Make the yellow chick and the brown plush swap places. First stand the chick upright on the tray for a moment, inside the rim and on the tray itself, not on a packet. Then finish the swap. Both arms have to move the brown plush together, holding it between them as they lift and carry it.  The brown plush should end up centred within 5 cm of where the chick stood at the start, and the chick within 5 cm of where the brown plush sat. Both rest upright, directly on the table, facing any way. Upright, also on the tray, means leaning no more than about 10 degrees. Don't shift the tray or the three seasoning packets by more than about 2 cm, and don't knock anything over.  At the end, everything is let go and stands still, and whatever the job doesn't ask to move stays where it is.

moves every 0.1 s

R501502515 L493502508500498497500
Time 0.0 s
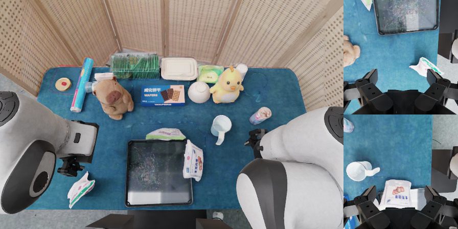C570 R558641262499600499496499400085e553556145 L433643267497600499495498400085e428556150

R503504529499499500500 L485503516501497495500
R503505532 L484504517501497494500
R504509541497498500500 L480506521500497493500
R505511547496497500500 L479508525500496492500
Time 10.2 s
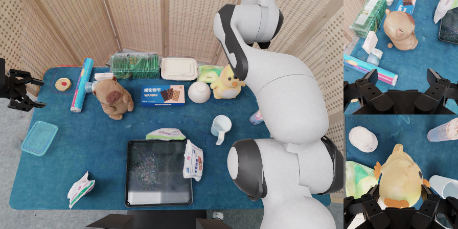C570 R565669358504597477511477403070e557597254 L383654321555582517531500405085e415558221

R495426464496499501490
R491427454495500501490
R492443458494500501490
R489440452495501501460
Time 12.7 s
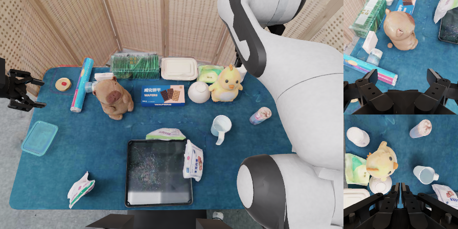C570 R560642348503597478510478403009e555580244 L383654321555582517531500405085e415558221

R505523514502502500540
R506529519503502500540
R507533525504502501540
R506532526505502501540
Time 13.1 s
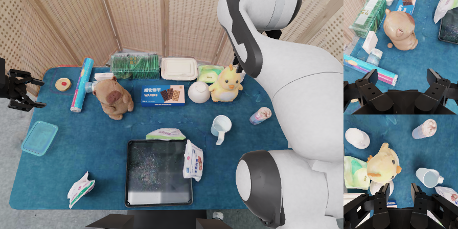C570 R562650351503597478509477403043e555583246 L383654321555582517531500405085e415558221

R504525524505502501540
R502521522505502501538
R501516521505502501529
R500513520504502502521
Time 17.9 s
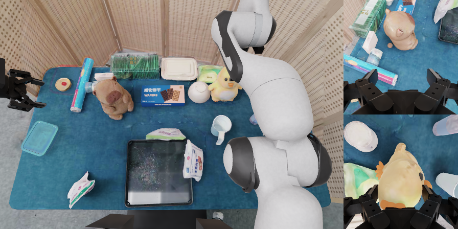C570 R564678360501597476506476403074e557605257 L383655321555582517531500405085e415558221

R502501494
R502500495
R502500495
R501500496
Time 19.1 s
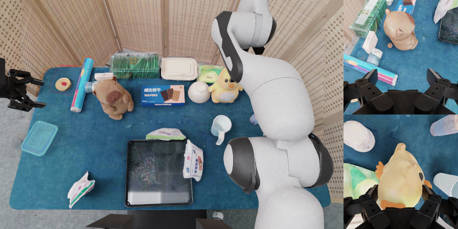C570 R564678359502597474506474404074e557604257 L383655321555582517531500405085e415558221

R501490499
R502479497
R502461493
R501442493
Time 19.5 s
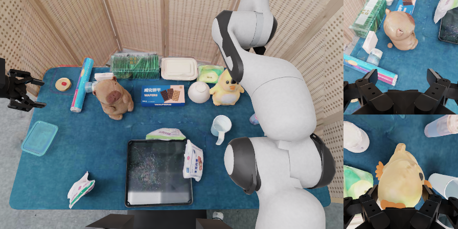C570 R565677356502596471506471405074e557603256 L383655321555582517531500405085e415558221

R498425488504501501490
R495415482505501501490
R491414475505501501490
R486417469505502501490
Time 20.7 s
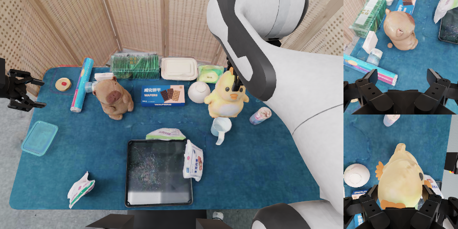C570 R549636324503595470505470405074e551562225 L383655321555582517531500405085e415558221

R464491483509504501490
R468489490509503501490
R466488489510503502490
R465488488510504502490
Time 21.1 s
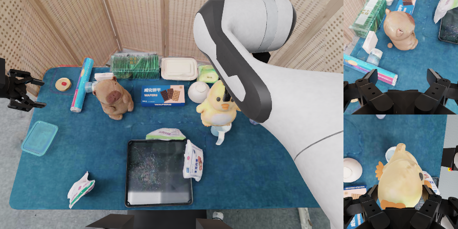C570 R541636316504595470505470405074e550558217 L383655321555582517531500405085e415558221

R461488485510504502490
R467488491510504503490
R464487490510504503490
R463487489510505504490
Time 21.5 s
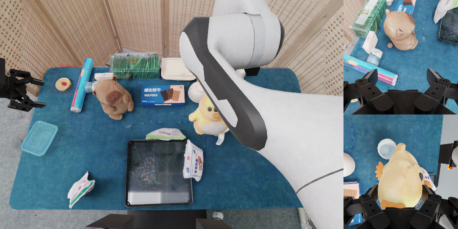C570 R534636307505596471504471404074e549554210 L383654321555582517531500405085e415558221

R458487486510505504490
R463487493509505504490
R461486492509505504490
R459486491509505505490
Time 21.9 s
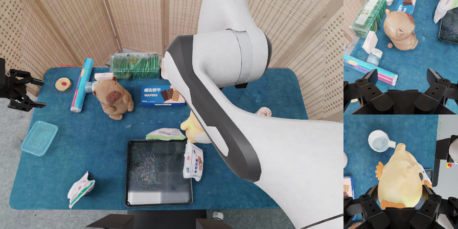C570 R526636299506596472503471404074e549552202 L383654321555582517531500405085e415558221

R455487488509505505490
R462487494509505505490
R460486492510505505490
R459486491510505506490
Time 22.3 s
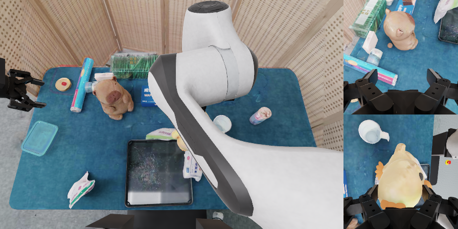C570 R518637291506596473502472404074e548550196 L383654321555582517531500405085e415558221

R454486487509505506490
R460485493509505506490
R459485492509505506490
R457485491509505506490
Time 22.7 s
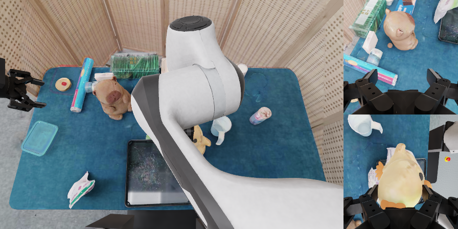C570 R510637282506596474502474404074e549549190 L383654321555582517531500405085e415558221

R453486487509505506490
R458485493508505506490
R457488492508505506490
R455490491508505506490
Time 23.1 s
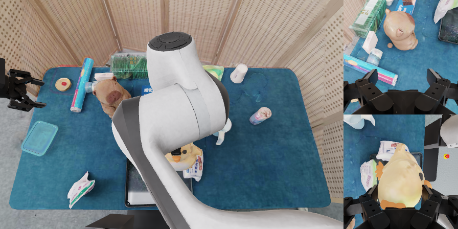C570 R503637275506597475501474403074e549549186 L383654321555582517531500405085e415558221

R451493488508505507490
R457491493508505507490
R458497493508505507490
R458503494508505507490
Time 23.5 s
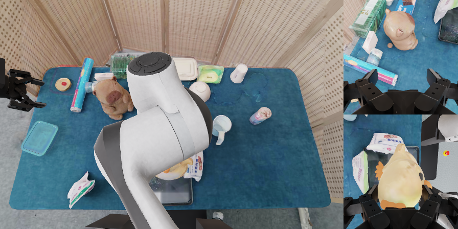C570 R495640268506597476500476403074e549548182 L383654321555582517531500405085e415558221

R455510492507505507490
R460505497507504507490
R464511500506504507490
R466516504506505507490
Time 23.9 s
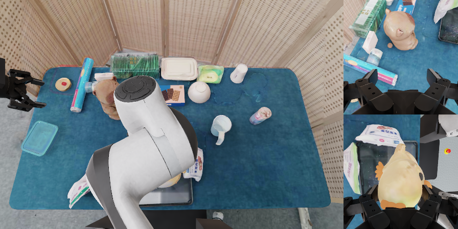C570 R489648261507597477500477403074e548548180 L383654321555582517531500405085e415558221

R466523505506505507490
R468516508506505507490
R469521511505504507490
R470525515505504508490
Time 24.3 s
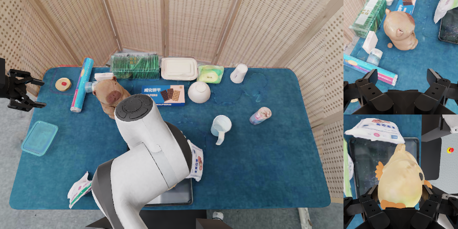C570 R488658257507597478500478402074e547548181 L383654321555582517531500405085e415558221

R471530517505505508490
R471522518504505507490
R471519518504505507490
R470514520505504507490
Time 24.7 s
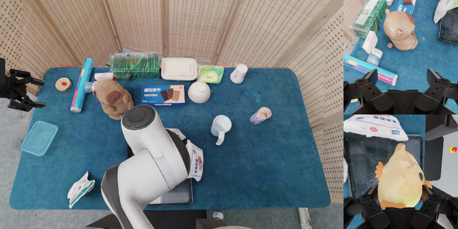C570 R488668257507597477500477403074e545549186 L383654321555582517531500405085e415558221

R470512521505504507490
R471507521505504507490
R472505521505504507490
R472503521505504507490
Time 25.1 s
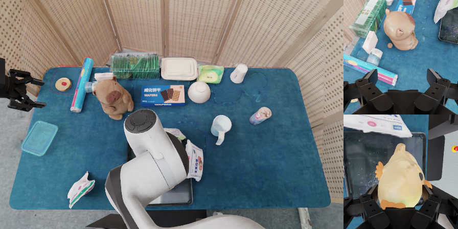C570 R488673256506597477500477403074e544549189 L383654321555582517531500405085e415558221

R472502522505504507490
R472500522505504507490
R472499522506504507490
R472499522506504506490
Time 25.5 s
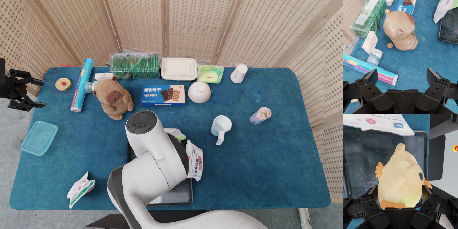C570 R488676256506597477500477403074e543550190 L383654321555582517531500405085e415558221

R472499522506504506490
R472501522506504506490
R472503522506504506490
R472503522506504506490
R472503522506504506490
R472503522506504506490
R472503522506504506490
R472503522506504506490
R473503522506504506490
R473503522506504506490
R473503522506504506490
R473503522506504506490
R473503522506504506490
R473503522506504506490
R473503522506504506490
R473503522506504506490
R500500500500500500490
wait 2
R494499502
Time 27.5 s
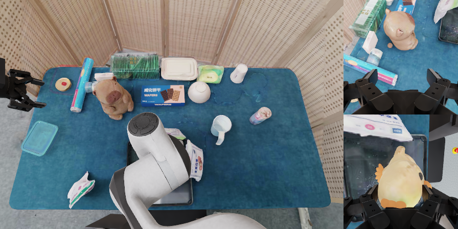C570 R490676256507597477500477403074e544549189 L383654321555582517531500405085e415558221

R491499503
R490499504
R490499504
R490499504
R490499502501501502490
R490499501502501502490
R489499501502501502490
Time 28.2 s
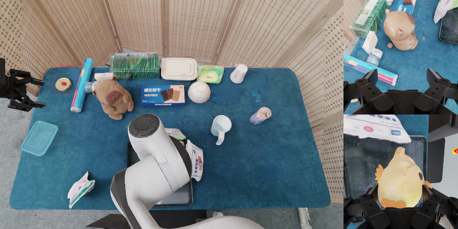C570 R491676255508597477500477403074e544549188 L383654321555582517531500405085e415558221

R488499502502501502490
R487499503502501502514
R486499505502501502511
R486499505502501502511
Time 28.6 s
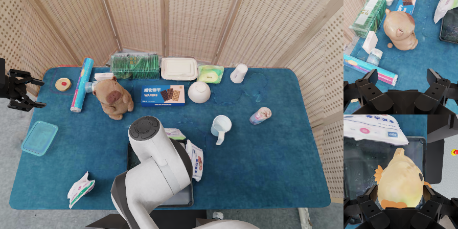C570 R492677253509597477500477403082e544549187 L383654321555582517531500405085e415558221

R485498508503501503506
R483494513503502504500
R484494514503502504500
R486495512502502503500
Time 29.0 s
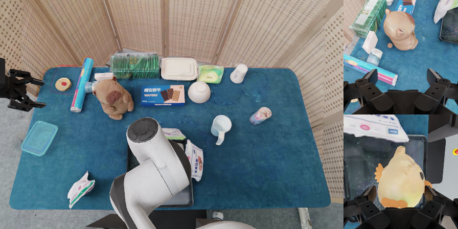C570 R490677254508597478501478402085e544549187 L383654321555582517531500405085e415558221

R489497508501502502500
R493500504
R496502501
R499502500
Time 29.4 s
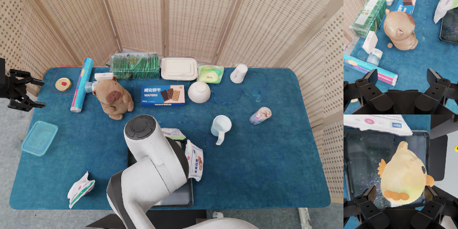C570 R487676256506598479500479402085e544549188 L383654321555582517531500405085e415558221

R500492500
R501482500
R502467500
R504454498
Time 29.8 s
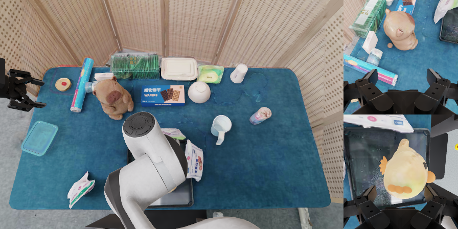C570 R486674257505598480500480402085e544549188 L383654321555582517531500405085e415558221

R507454496
R504456507 L503501501
R501462518 L506503502
R499468524 L508503503
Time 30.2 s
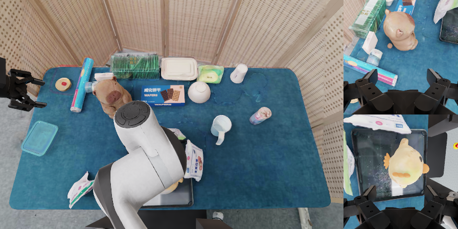C570 R483662260504598481500481402085e545549185 L383655321555582517531499405085e416558221

R496478533499498501500 L510505503501499500500
R494488539499496504500 L511506504
R492496543498495506500 L512507504500497500500
R491499546498494507500 L515508504500497500500
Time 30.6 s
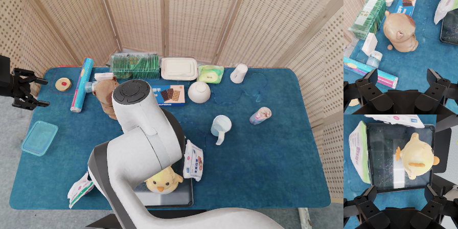C570 R480657270499598482502482402085e544550191 L386655322555582517530499405085e416558221

R488500549499493508500 L516508504501497500500
R485500550500493510500 L518509505501497500500
R483499550500493511500 L519508505501497499500
R482499549500493511500 L520508505501497499500
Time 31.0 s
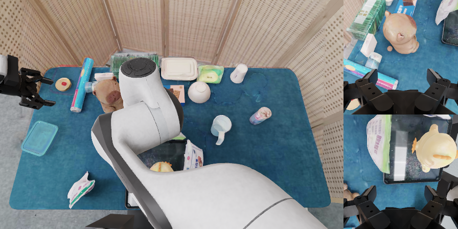C570 R475658284490598482508482402085e541552202 L389657324554583516531499405085e417558222

R483498550500493511500 L520508505502496499500
R482498550501493511500 L520508505502496499500
R482498551501493511500 L521508505502496499500
R483498551501493511500 L521507505502496499500
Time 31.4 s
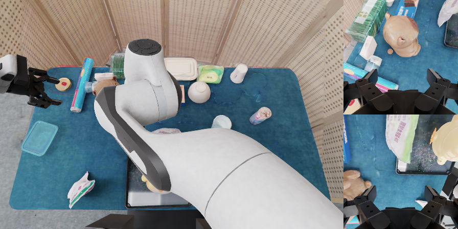C570 R469658298481596482514484402085e539557212 L394659326553583517532499405085e418558222

R483497551501493511500 L521507505501496498500
R483497552501493511500 L520508504501496498500
R482497551501493511500 L520508504501496499500
R482496551501492511500 L519509505502496499500
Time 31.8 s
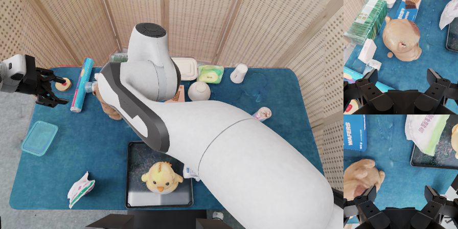C570 R463658312471594483519488403085e537563223 L399661328553583518533499406085e419558222

R482496550501492511500 L519509505502496499500
R482495549500492511500 L519509505502496499500
R483494548500492511500 L518509504501496499500
R482493548500491511500 L518509504501497499500
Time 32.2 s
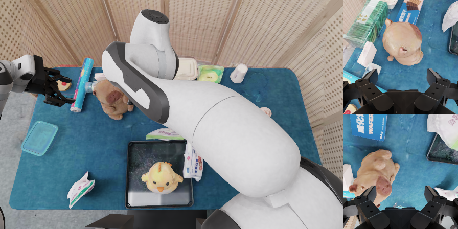C570 R457659326462591483524492403085e535572234 L403663329553583519534500406085e421558222

R482493548500491511500 L517509504501497499500
R482497547500491511500 L516510504501497499500
R483501544500492511500 L514510504501496499500
R485504540500492510500 L512510503501496499500
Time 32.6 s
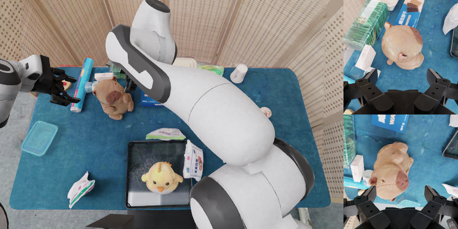C570 R451661339455587482529496404085e533584244 L407665330553583519535500406085e421558223

R488503534500493509500 L510510503501496499500
R492504525500493508500 L509509503501497499500
R495504518500494507500 L508509503501497499500
R498503511500494506500 L507509503501497499500
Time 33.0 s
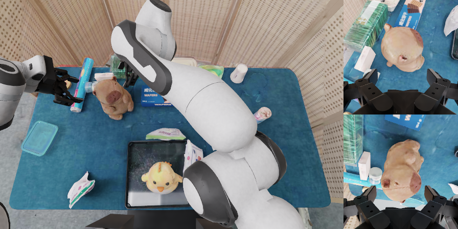C570 R448665345450585481532497405085e531595250 L409665331553583520535500406085e422558223

R500501507500494505500 L506509503501497499500
R501499505500495504500 L506509502
R502497504500495504500 L505509502
R502497503501495504500 L505509503
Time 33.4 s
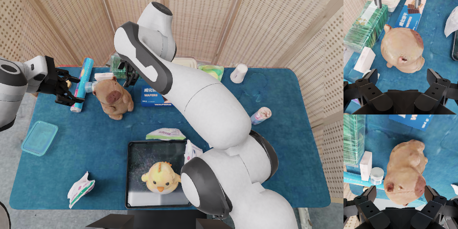C570 R447669348447583480533498406085e530601252 L410666331553582520536500407085e422558223

R502497503501495504500 L505509503
R503496502501495503500 L505509503
R503493501501496503500 L504509503
R503491500500496502500 L504508502
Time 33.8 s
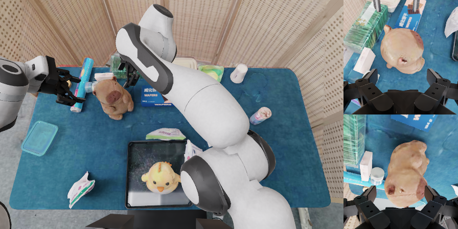C570 R447670348446582480534499406085e530603253 L410666331553582520536500407085e422558223

R504490500500496502500 L503508502
R504489500501496502500 L503508502
R504490499500496501500 L502508502
R504491499500497501500 L501506501
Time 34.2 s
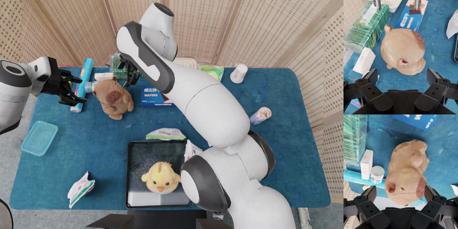C570 R447669349446581479536500407085e530604253 L412668332553582522538500407085e423558223

R503494499 L499503501
R502498499 L498500500
L498498500
L498498500
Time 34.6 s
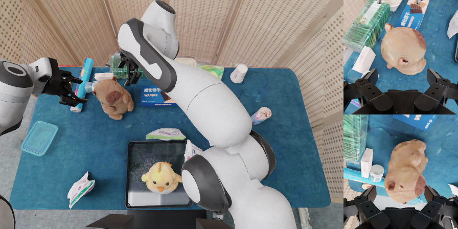C570 R448668349445581478537500407085e531604253 L411669332553582522538500408085e423559224

hold
hold
L501498500
L501498500
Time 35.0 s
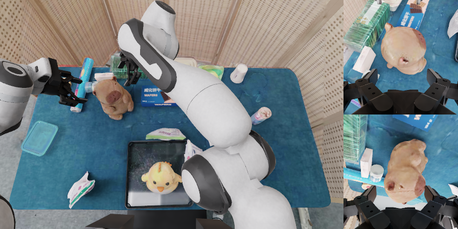C570 R447668349445581478537500407085e531604253 L411669332553582522538500408085e423559224

hold
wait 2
R499509498 L503507501
R497519496 L505516502
R495528495501499499500 L508527502
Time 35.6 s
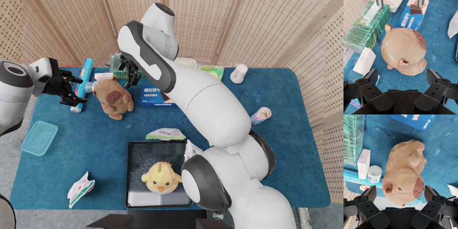C570 R447669348446581477537499407085e531604253 L412669332553582522538501407085e423559224

R494535496 L510538503
R492536497 L511543503
R492535498502501499500 L511542504
R493525500 L508531503
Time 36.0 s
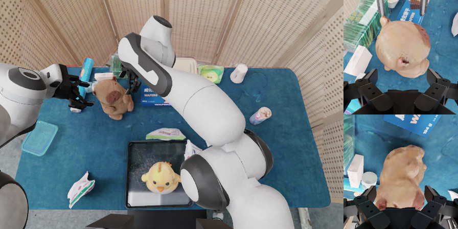C570 R446680345447581476539498408085e530605254 L415678333554581522538500407085e424561229

R490518500503501499500 L509524504
R488513500503501500500 L510518505
R488510500503501500500 L510514506
R488508500503501500500 L511512506
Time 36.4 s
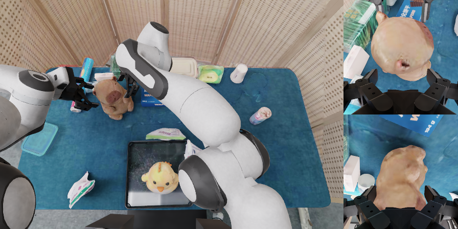C570 R444685343447581475539497408085e529606253 L418683334554581522537500407085e425563232

R488506501503501500500 L510510506
R488504502503501500500 L510509506
R489503502503501500500 L509508506
R487503501 L511507506
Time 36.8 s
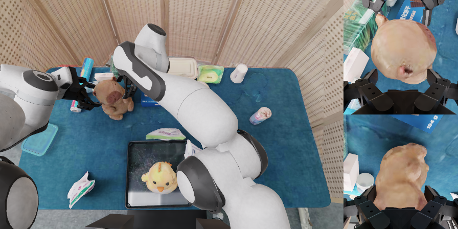C570 R442685342447581476539498408085e528607253 L419684334553582522537501407085e425563232

R486503501 L512507507
R487503500 L512507507
R488502501 L511507506
R489502501 L510507506
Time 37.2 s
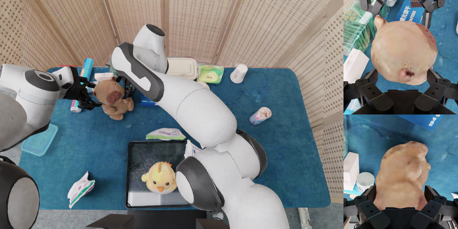C570 R441686342447582476539499408085e528607253 L420684335553582522537501407085e426563232

R490502501 L510506506
R490502501 L510506506
R490502500 L510506506
R491502500 L509506505
R492501499 L509506505
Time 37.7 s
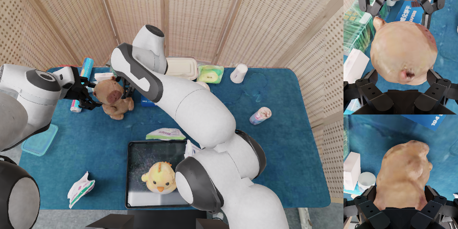C570 R440686343447582478539500408085e527607253 L420684335552582523538501407085e426563232

R493501498 L509505504
R493500498 L509505504
R493500498 L509505504
R493500498 L509505504
R493500498 L509505504
R494500498 L509504504
R494500498 L509504504
R494500498 L509504504
R494500498 L509504504
R494500498 L509504504
R494492498 L509496504
R495484498 L509488504
R495470498 L509474504
R495456498 L509460503
R495446496 L509450501
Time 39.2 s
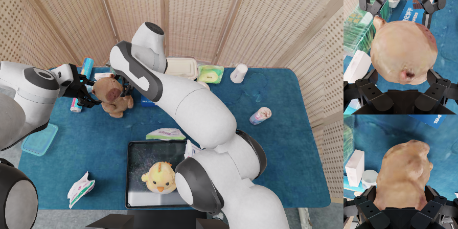C570 R439682344446582480538502408085e527605253 L420680337552582524538503408085e426562231

R495442493 L510445499497500498500
R496455490497500499500 L510458496497500498500
R496470489497500499500 L511473495497500498500
R496483489496500498500 L511486494496500498500
